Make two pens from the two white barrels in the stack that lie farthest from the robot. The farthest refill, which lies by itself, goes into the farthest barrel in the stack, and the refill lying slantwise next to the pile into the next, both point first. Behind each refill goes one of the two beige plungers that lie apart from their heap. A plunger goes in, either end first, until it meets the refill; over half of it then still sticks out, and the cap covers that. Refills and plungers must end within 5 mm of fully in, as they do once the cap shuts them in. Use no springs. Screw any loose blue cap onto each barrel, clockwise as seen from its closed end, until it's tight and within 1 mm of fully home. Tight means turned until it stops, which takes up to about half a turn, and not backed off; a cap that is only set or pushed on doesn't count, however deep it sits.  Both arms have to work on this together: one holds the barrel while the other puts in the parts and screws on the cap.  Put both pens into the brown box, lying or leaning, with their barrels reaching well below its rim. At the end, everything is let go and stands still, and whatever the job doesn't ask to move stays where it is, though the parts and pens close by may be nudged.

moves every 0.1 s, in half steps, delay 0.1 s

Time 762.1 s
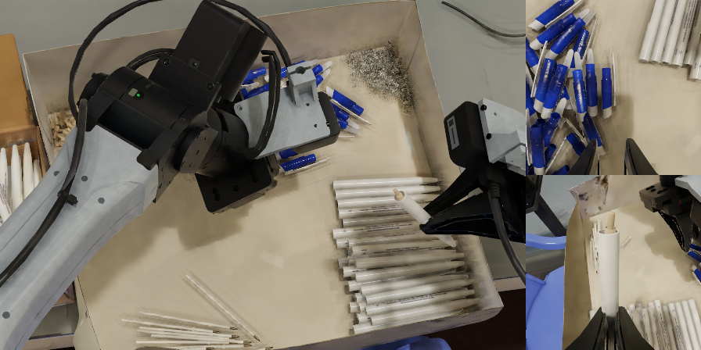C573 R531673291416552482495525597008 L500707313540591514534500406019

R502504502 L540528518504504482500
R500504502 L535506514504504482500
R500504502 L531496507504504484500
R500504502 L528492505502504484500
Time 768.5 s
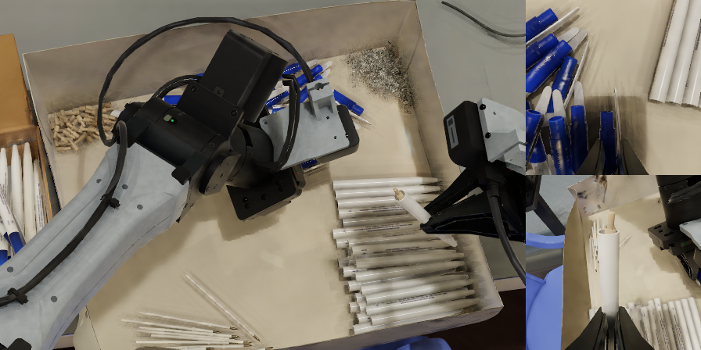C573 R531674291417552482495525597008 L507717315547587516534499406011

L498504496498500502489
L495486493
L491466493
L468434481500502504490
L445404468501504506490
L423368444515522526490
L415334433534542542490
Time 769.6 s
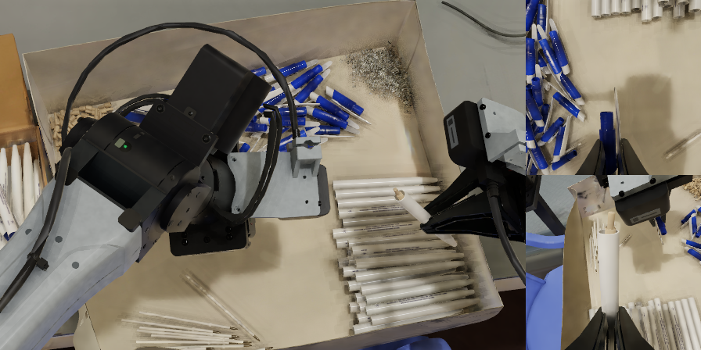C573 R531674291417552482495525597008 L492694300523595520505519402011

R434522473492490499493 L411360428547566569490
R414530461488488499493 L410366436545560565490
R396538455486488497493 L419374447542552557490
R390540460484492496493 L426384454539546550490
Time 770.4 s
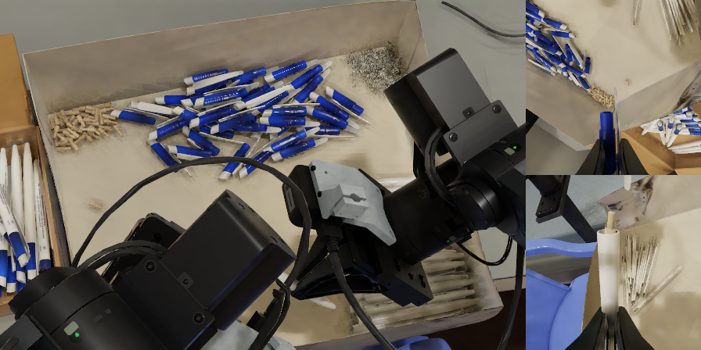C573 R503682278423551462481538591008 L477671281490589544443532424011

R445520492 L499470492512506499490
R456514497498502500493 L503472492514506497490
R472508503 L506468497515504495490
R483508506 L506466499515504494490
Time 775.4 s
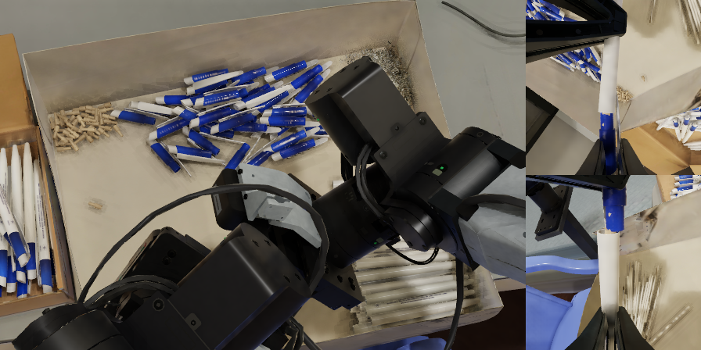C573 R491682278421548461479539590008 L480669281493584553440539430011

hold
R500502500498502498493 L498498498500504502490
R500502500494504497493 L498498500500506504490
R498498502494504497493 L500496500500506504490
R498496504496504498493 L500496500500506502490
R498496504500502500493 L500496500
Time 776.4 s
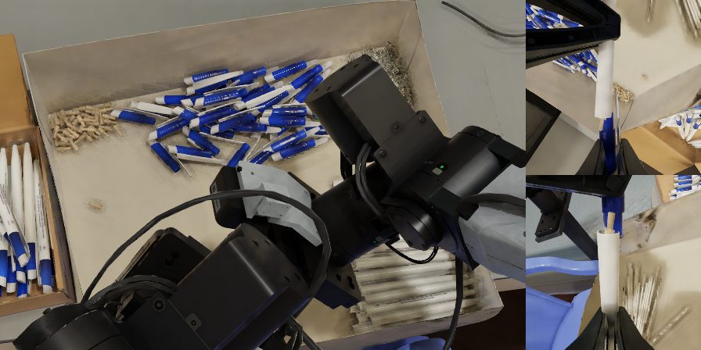C573 R491681278421548461479539590008 L480669281493584553437538432011

R498498502494504497493 L504494504
R498498504490506495493 L504494504
R498498504488508495493 L504494504
R498496504488508495493 L504494502
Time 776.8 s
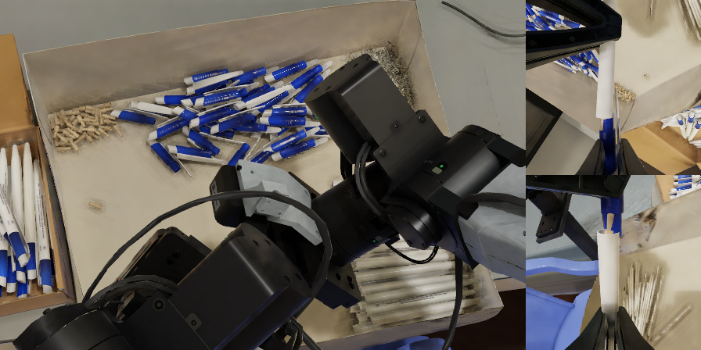C573 R491681278421548461480541589008 L480669281493584554437538433011

R498496504488510495493 L504494502502504498490
R498496504496506498493 L504494502502504500490
R496494504502500502493 L502496502502504502490
R495494506510496505493 L500496500500504502490
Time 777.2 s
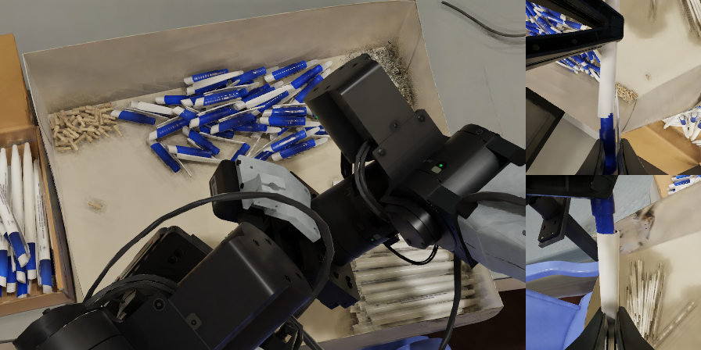C573 R491681278421548461484545588008 L480669282494584554436538434011

R495492506513494507493 L498496500500506502490
R495492506513496507493
R495494506510496505493
R496494504508498505493
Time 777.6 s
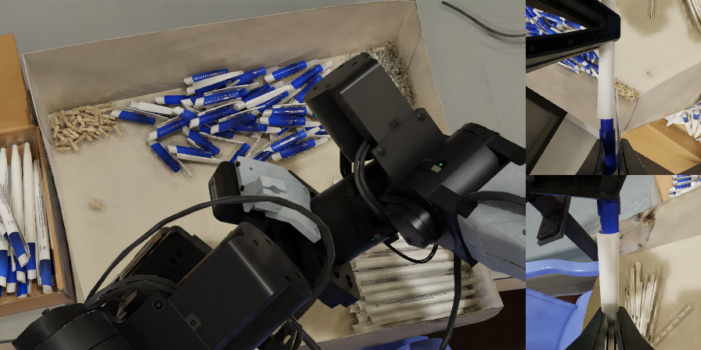C573 R491681278421548461481542589008 L480668282494584554434537435011

R496494504506498505493
R498496504
R498496504
R498496504
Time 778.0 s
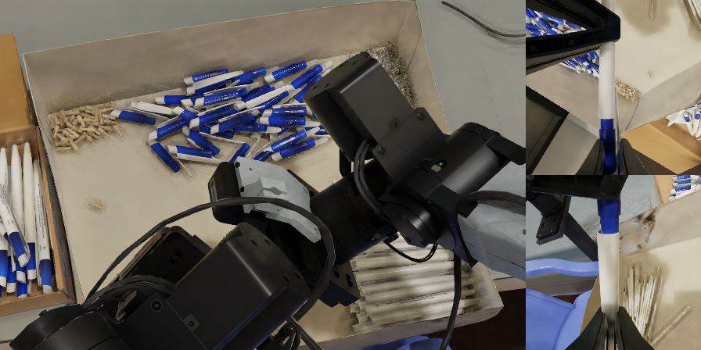C573 R490681278421548461480541589008 L480668282494584554433537436011

R498496504
R498496504
hold
L500504498
L500504498
L500504500
L500504500
L500504500
L500504498
L500504498
L500504498
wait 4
R502502498500500500493
R505508494498500498493 L498502498498498502490
R505508494506498501493 L498504498
R503506494512494505493 L498504498
R504506496508496503493 L494504495496486496490
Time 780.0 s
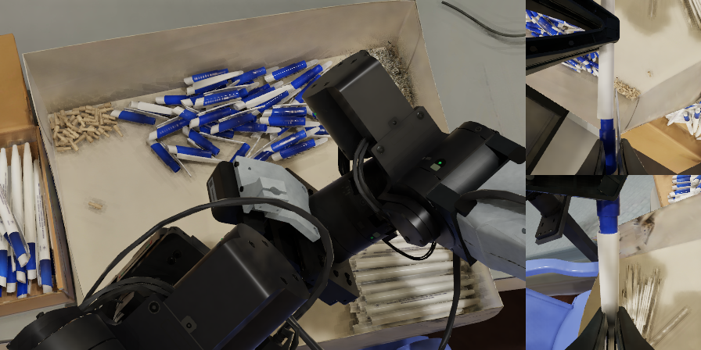C573 R490681279421548461479539590008 L480668282494583555434538436011

R504506496502500500493 L491506491497474490490
R505506494494504497493 L491506493497474490490
R505506494490506495493 L492504495497480492490
R505506494487508493493 L500502500498504504490
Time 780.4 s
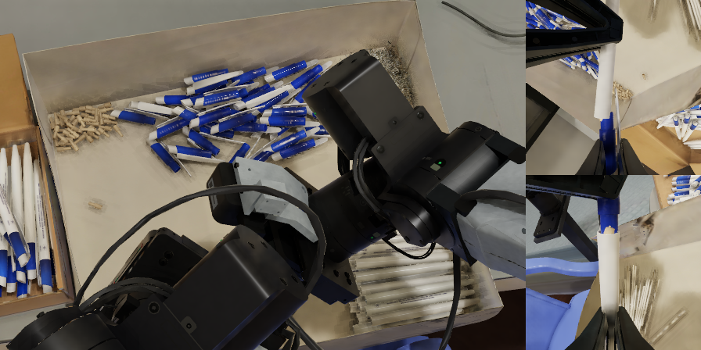C573 R490681279421548461479538590008 L479668281493584554442541430011

R505506494483510490493 L506498505499524514490
R505508494492504495493 L511498507500540522490
R507508493502498500493 L515496510501548526490
R507508495508494503493 L513498507500538520490
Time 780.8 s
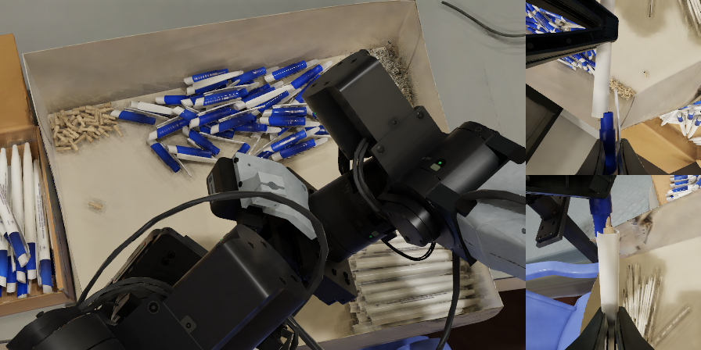C573 R490681279421548461482542589008 L479668282493584555435537434011

R505508494512492505493 L510498505499522512490
R505506494506496503493 L504502500498500500490
R503504494500500500494 L500504496497482490490
R502500498 L500504498499482488490
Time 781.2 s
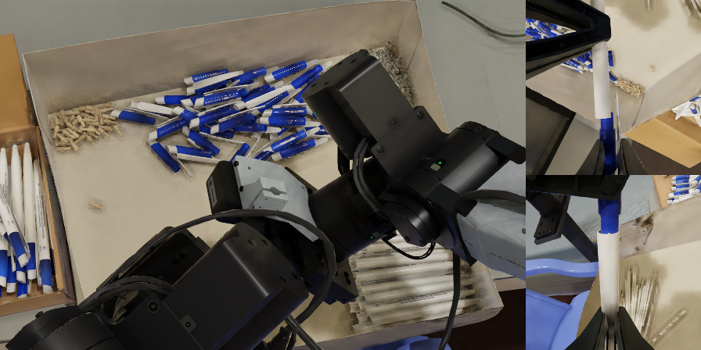C573 R490680279421548461479539590008 L480668282494583555428535440011

R500498498 L502502498499488492490
L502502498498494496490
hold
hold
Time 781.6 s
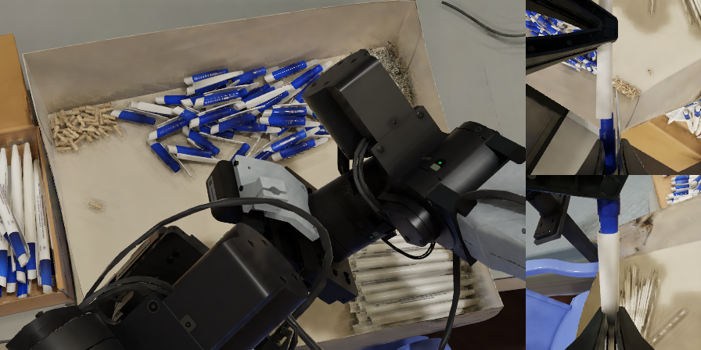C573 R490680279421547461479539590008 L480668282494583555433537436011

hold
hold
R502500498 L504500500500504502490
R502502496 L504500500500508504490
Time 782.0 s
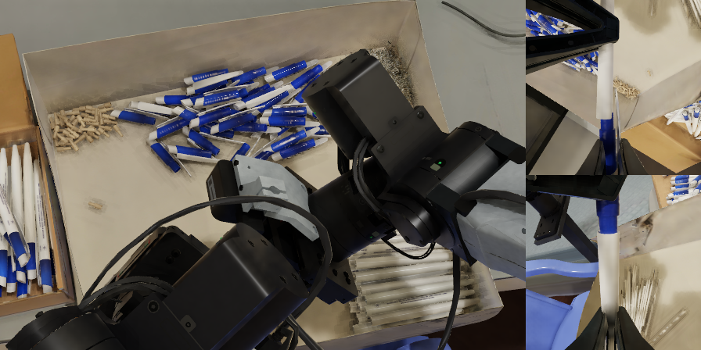C573 R490680279421547461480539590008 L480668282494583555434538435011

L506500503499510506490
R502502498 L506500503499512506490
R502500498 L506498505499512506490
R502498500 L506500505502510504490
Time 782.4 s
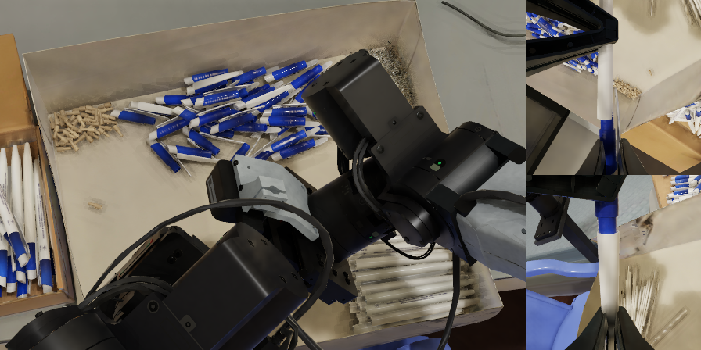C573 R490680279421547461480540590008 L480668282495583555431537437011

R500498500 L504500504502508504490
R500498502 L502498504502506504490
R502498504502502498493 L501498506504504504490
R502498504 L499498506
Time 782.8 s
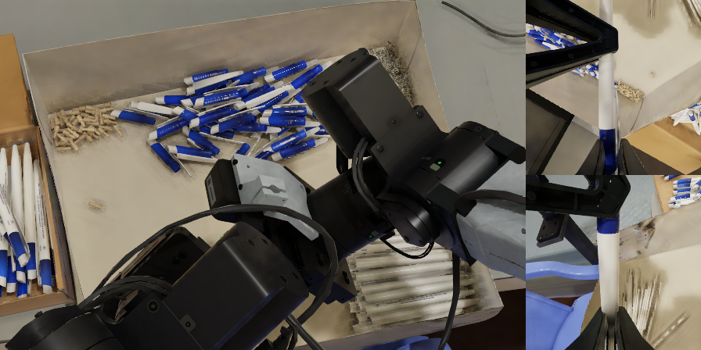C573 R490680279420546461479539589008 L481668282496584554429536439011

R502498504 L499498506
R502498504 L500498504
R502498504 L502500504
R502498504
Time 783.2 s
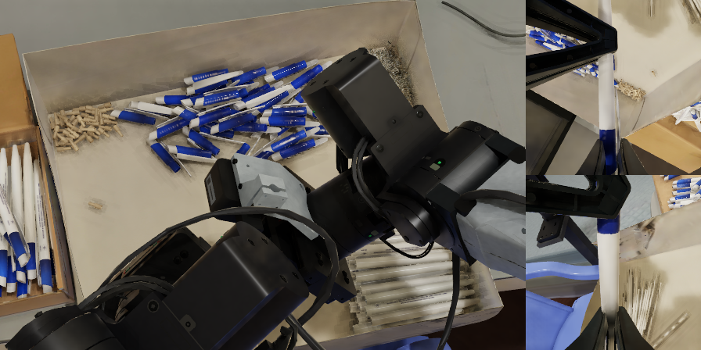C573 R489679279420546461479539589008 L481668282496584555428535440011

R502500504
hold
hold
hold
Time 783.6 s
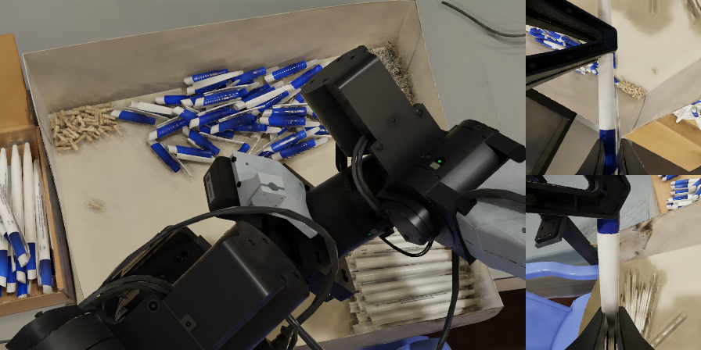C573 R489679279420547461479539590008 L481668282495583555428536440011

hold
hold
hold
hold
L502498500500500500531
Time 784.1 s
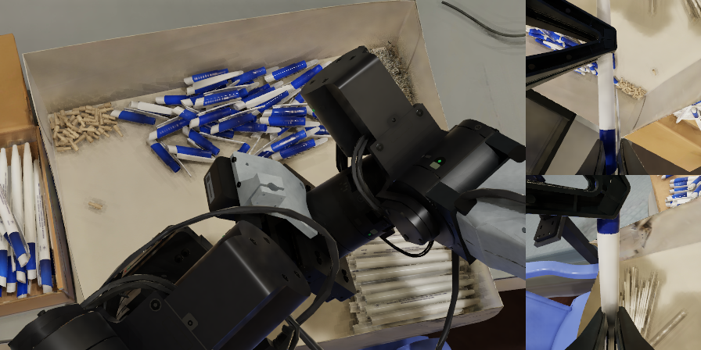C573 R489680279421547462480539590008 L481668282495583555428535440011

L502498500500500500531
L500498500500500500523
L498494500
L498492500
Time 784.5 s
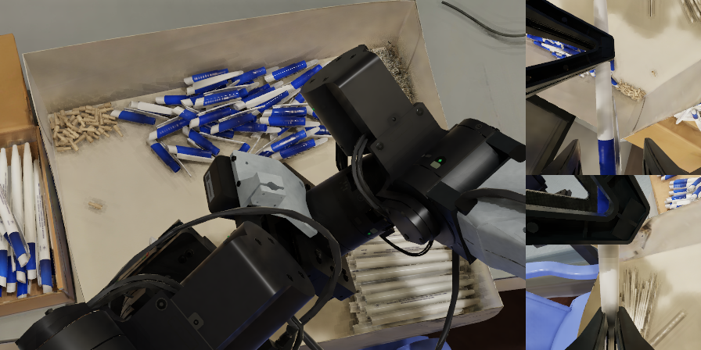C573 R489679279420547462480539590008 L481669282495584555428534440041

L498492500
L492478499489492489500
L484464500476484477500
L482470500446468456500
L476494499420454441500
L477518490393446428500
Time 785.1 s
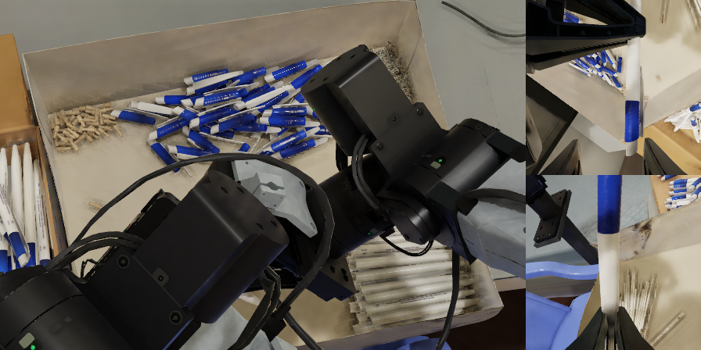C573 R489679279420547462480539590008 L481661286504588547439540431041

L487530470376444419500
L499522456368438412500
L509508449367430410500
L518496448378406435500
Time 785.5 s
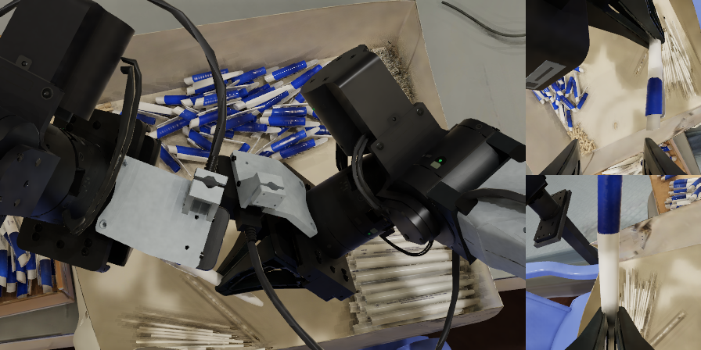C573 R489679279420547462480539590008 L476664291533594505479513403041

L523488452387386464500
L524482460392372491500
L521482468393364507500
L517496476396366515500
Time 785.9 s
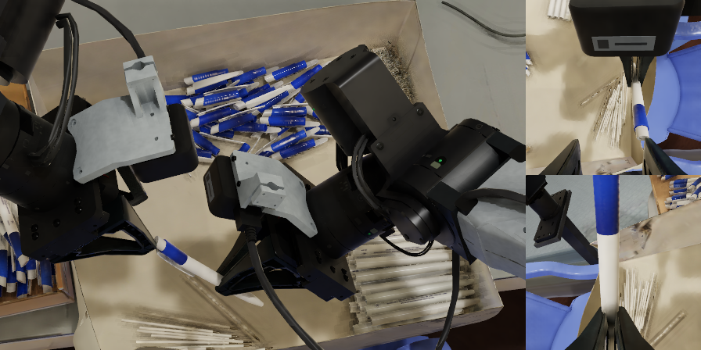C573 R489679279421547462480539590008 L476664288553584486532465412041

L518504480400372518500
L522518478416394517500
L527530477428416515500
L520526480451446509500
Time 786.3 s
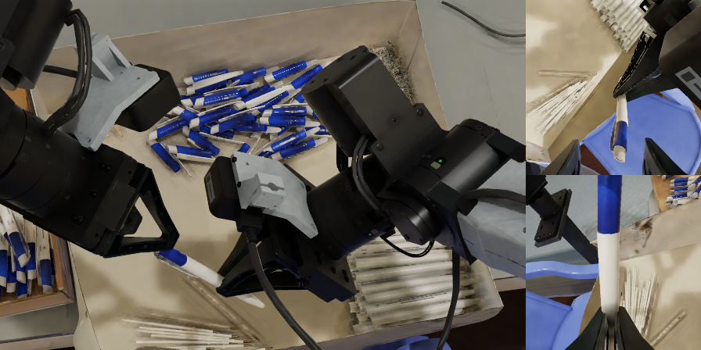C573 R490679279421547462480539590008 L478665286554582483574443465041

L514508485472468503500
L507498491486482499500
L503498490490490497500
L501496488492496497500
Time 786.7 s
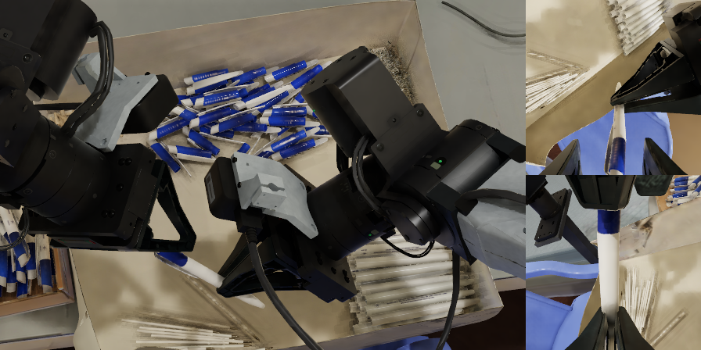C573 R490679279421547462480539590008 L480668285554582481581443486041

L501492486494498497500
L499490488
L499492490
L499492492
